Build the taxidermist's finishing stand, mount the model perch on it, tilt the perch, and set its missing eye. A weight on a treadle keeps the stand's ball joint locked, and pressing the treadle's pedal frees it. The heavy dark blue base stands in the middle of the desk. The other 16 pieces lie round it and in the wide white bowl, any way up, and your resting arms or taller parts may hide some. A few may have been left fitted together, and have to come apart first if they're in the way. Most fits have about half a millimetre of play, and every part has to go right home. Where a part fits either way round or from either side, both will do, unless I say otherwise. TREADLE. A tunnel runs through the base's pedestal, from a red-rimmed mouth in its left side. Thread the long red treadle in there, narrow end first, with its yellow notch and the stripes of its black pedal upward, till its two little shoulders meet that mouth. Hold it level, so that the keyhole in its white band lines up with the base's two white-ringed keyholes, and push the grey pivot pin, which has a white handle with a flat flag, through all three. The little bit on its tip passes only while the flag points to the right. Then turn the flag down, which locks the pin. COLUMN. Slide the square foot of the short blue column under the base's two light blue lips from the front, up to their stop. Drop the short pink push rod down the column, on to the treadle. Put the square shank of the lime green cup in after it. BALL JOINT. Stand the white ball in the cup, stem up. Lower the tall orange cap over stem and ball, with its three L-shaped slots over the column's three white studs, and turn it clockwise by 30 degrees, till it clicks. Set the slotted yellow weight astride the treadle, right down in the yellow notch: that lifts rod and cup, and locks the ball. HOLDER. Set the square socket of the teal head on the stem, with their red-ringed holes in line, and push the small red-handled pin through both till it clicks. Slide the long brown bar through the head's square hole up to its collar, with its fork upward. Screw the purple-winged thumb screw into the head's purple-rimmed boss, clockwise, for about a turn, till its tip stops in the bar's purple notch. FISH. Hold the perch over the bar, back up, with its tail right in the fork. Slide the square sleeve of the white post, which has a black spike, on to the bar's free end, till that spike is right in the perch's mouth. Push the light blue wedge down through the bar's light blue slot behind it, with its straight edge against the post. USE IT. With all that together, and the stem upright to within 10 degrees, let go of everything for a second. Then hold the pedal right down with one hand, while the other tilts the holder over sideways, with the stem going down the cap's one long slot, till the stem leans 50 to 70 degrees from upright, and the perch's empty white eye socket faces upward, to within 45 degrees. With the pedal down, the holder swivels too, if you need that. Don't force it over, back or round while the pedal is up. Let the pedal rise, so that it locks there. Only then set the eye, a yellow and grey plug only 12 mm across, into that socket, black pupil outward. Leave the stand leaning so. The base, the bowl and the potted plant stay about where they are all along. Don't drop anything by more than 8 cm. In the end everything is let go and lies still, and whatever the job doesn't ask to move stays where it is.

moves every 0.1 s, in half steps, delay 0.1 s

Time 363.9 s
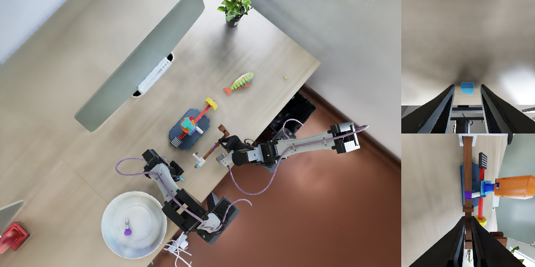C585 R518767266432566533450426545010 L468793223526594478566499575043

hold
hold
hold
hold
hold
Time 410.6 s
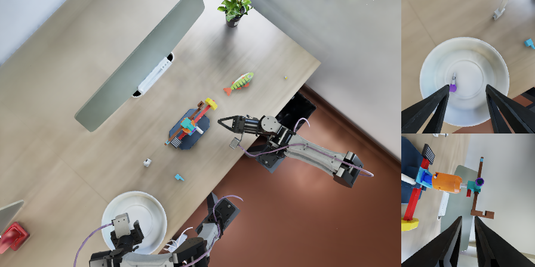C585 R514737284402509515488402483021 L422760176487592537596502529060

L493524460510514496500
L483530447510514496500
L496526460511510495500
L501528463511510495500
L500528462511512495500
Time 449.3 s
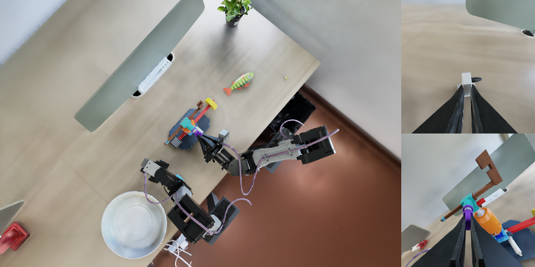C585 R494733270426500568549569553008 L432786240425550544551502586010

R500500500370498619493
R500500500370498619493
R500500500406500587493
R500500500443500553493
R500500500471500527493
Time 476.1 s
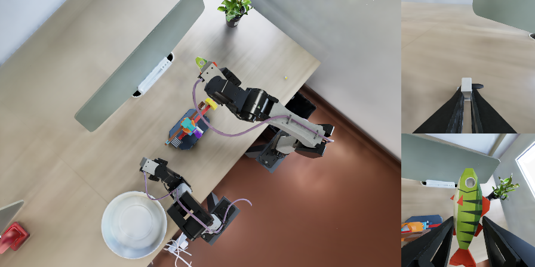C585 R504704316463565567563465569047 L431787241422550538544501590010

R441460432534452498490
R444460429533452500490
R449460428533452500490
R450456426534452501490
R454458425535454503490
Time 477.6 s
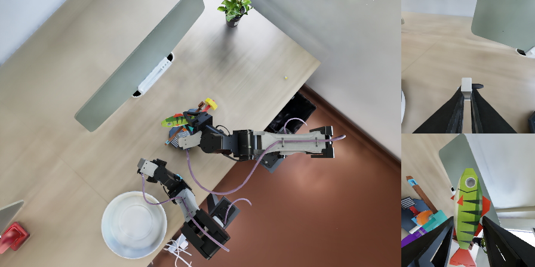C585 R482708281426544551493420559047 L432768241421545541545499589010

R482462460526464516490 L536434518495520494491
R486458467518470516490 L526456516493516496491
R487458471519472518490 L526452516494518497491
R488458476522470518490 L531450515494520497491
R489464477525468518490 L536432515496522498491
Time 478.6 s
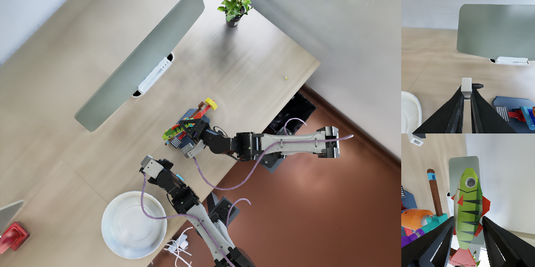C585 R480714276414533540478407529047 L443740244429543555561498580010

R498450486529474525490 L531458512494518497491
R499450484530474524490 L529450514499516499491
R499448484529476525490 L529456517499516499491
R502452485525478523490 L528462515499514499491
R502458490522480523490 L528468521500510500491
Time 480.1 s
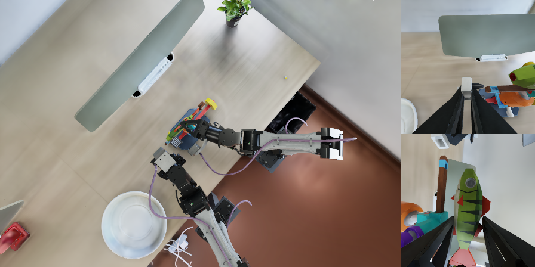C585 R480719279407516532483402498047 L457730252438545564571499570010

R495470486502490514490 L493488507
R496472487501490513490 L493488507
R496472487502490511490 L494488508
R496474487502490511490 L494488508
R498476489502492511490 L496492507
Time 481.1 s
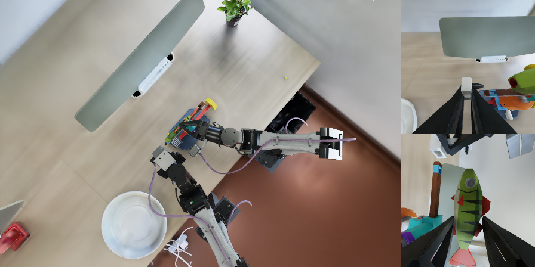C585 R479717277405511528487401497047 L456728253437545563570499571010

R503492500
R501494501
R501496501
hold
hold
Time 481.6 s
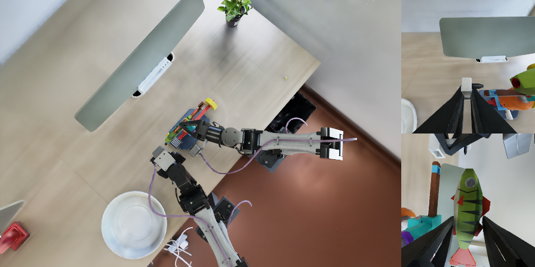C585 R479716277404510528488401497047 L456728253437545563570499571010

R504500504 L503500503
R505502509 L505500506
R507504510 L507500507500498500491
R507510510 L507500507
R507516507 L507500507
R508520506 L505500506499496499491
R506518503 L503500503
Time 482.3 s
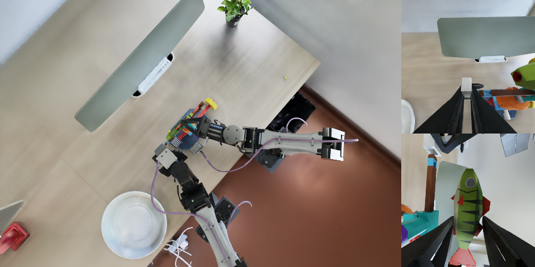C585 R481716279405510529489401497047 L458728255437545563570499571010

R503512500
R501508499 L497502497
R501508499 L497504497
R501508499
R501510499
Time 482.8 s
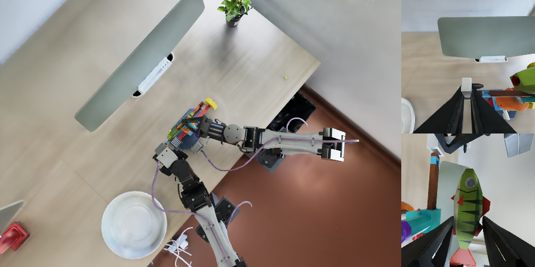C585 R481716280405510528489401497047 L458728256436546562569499572010

R500510500
R500506500
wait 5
R500504500
R500506497
R500506497
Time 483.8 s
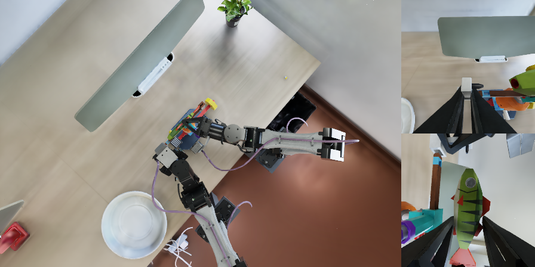C585 R481717279404510528488401497047 L458728256436546562569499572010

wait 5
R501502504
R503500506
R504500507500502500490
R504498507
R504498507
R504498507
R504496504
R504496504
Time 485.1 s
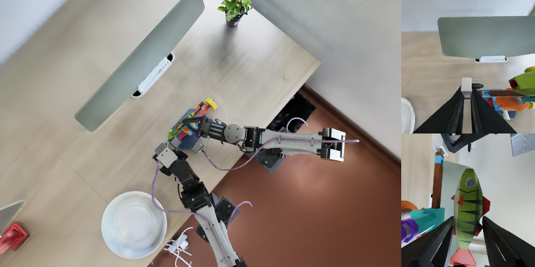C585 R482718280405511528488401497047 L458728256436546562569499572010

R503496503
hold
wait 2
R504502504
R508502506
R511502509
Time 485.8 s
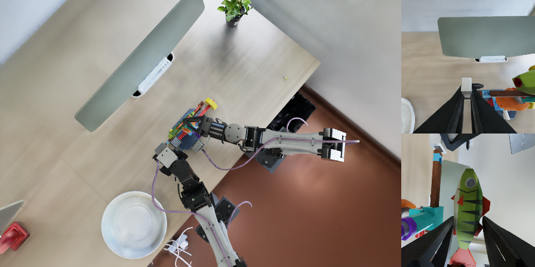C585 R482717281405510529489401497047 L458728256436546562569499572010

R510504507
R507508504
R506512503
R503514503
R501512501
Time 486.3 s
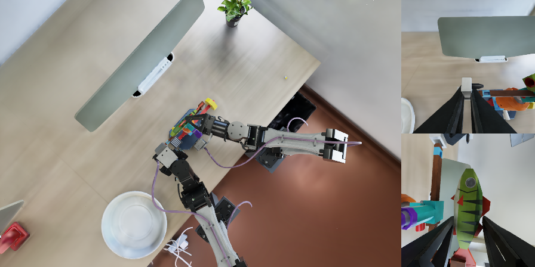C585 R484718283405510529489401497047 L458728256436546562569499572010

R500508500
R500506500
hold
hold
hold
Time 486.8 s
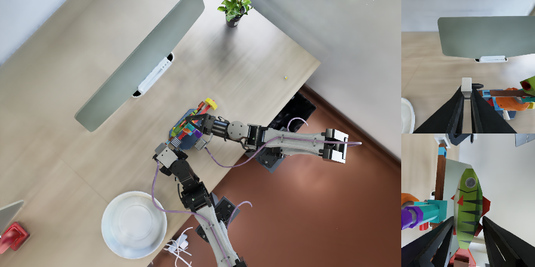C585 R484719283405511528488401497047 L458728256436546562569499572010

hold
L503500503500500503491
L504498504
L505498506
L505498506500498503491
L503498503
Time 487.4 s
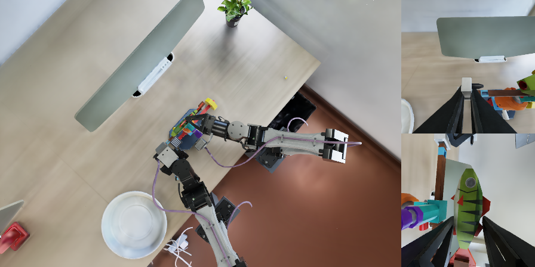C585 R484719283405510528488401497047 L459728256437545563570499571010

hold
hold
hold
hold
L501498501
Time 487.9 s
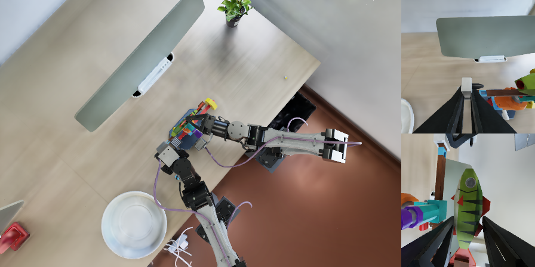C585 R484719283405510528488401497047 L459728257436545562570500572010

L503498503
L505500506
L504498507
L505498509
L508498509
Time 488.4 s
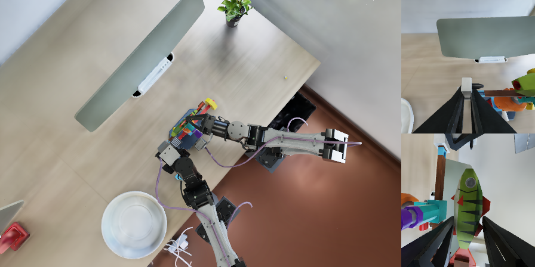C585 R484719282405510528489401497047 L460728258435544562569500573010

L505498506
L503496503
hold
hold
hold
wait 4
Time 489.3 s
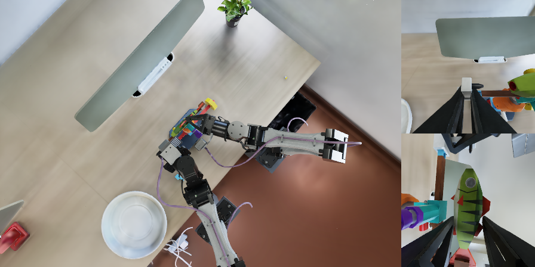C585 R484719282405510528489401497047 L460728258435544562569500573010

hold
hold
hold
hold
L501498501501500501514
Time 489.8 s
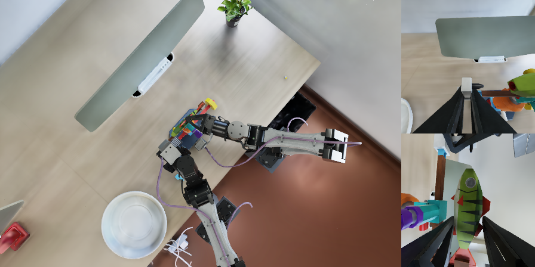C585 R484719282405510528488401497047 L460728258435545561569500573010

L501498501501500501505
hold
hold
hold
hold
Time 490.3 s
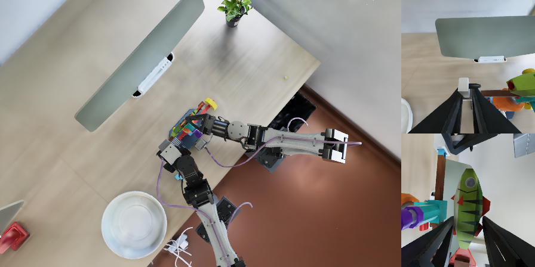C585 R484719282405510528488401497047 L460728258435545562569500572014

hold
hold
hold
hold
hold
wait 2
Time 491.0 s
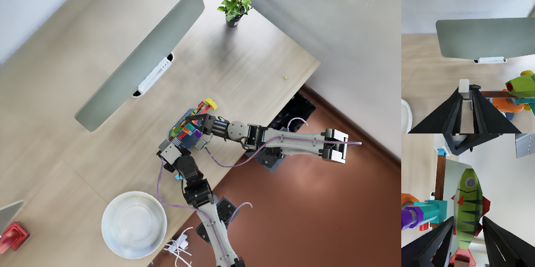C585 R484719282405510528488401497047 L460728259435544562569500573014

L501504499
L501504499
L500504497
L500504497
L500504497
L500504497
L500504497
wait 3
L503500503
L507502507
L510502510
L512502513
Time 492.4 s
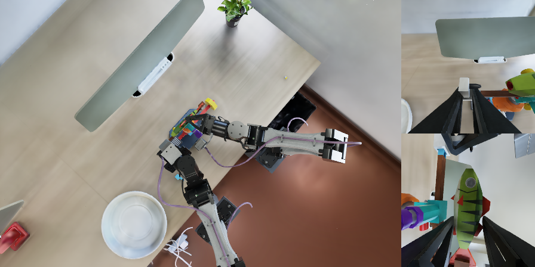C585 R484719282405510528488401497047 L461728259435544562569500572014

L511502512501512501500
L510502510504526504500
L512502510505538506507
L517496512507546507507
L524494516507552510508
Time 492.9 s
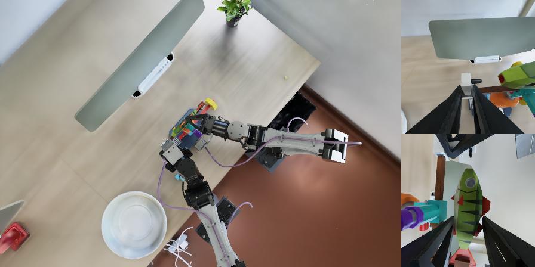C585 R484719282405510528488401497047 L462729259442541570577500564020

L529494519507556510500
L532494519508558512500
L531494518508560512500
L532496517508562512500
L533496515508562512500
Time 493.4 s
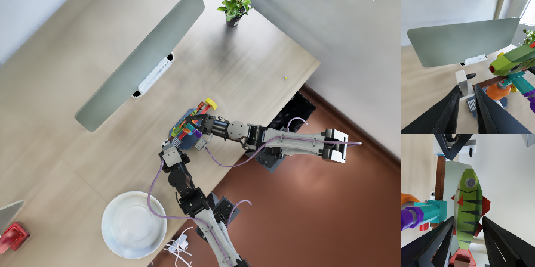C585 R484719282405510528488401497047 L464729260460536584590501543024

L535496520505548509500
L536498524504536504500
L532500522503524503500
L526502519501516501500
L526502522501514499500
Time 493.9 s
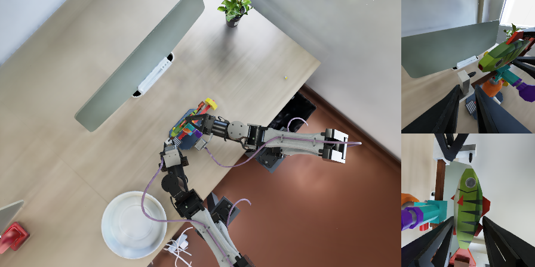C585 R484719282405510528488401497047 L466728261474532591596504526024

L529504525501514499500
L529504525501512499500
L525506523500510497500
L523506522500508497500
L526506525500510497500
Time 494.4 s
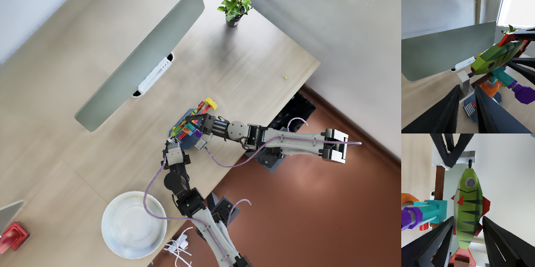C585 R484719283405510529488401497047 L468727263475531592597505525024

L530506526500510497500
L529506525499512496500
L500500500500500500500
L500500500500500500500
hold
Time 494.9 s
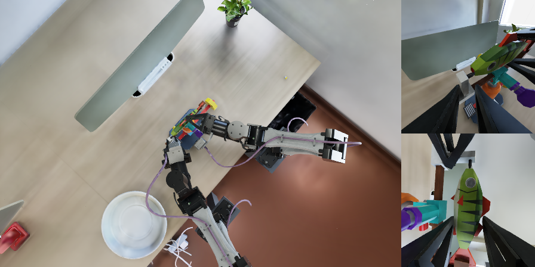C585 R484719283405510529488401497047 L468727264472531591596506527025

L504500502
L504500502
L504500502
R501500499500496500490 L504500502
R503500497500494500490 L504500502
R503500497500494500490 L504500502
R503500497 L504500502
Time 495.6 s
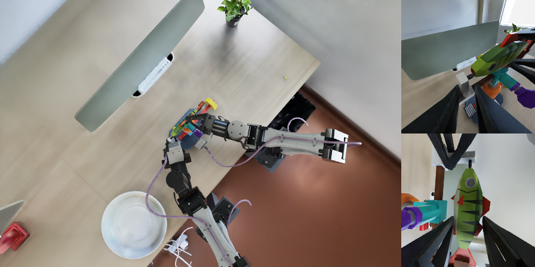C585 R484719283405510528489401497047 L468727264472531591596506528025

R503500497 L504500502
R504500496
R504500496
R503500497
R503500497
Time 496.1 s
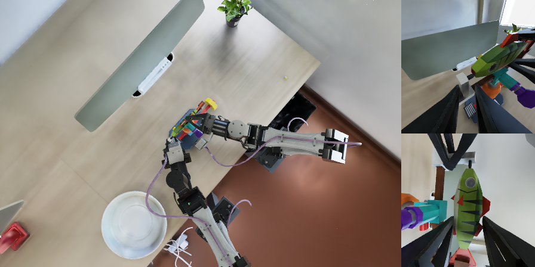C585 R484719283404510527489401497047 L468727264472531591596506528025

hold
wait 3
L504500504
R498498504 L507500507
R500498506 L510500510
R500500506 L510500510
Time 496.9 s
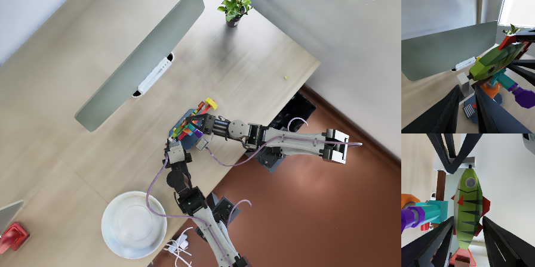C585 R485719282404510525488401497047 L469727265473531591596506526025

R500500506 L508500512
R500500506 L504502510
R500500503 L504500510
R500498503 L507500513
L508502514
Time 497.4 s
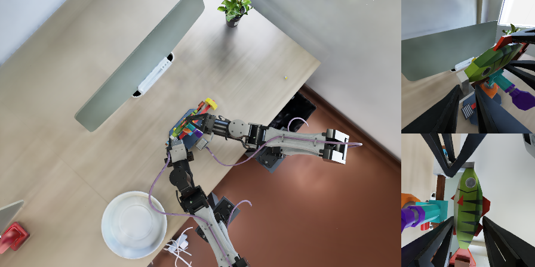C585 R485719282404510525488401497047 L470727266472531591596507528025

L509500516
L509500516
L511500515
L509500513501506499500
L509500513501506499500
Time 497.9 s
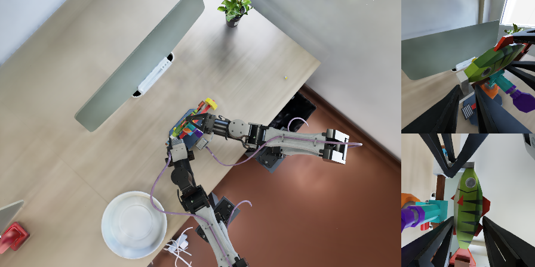C585 R485719283404510526488401497047 L470727266470531590595507529025

L509500513501506499500
L509500513501506499500
L509500513501506499500
L510500510501506499500
R500500500 L500500500500500500500
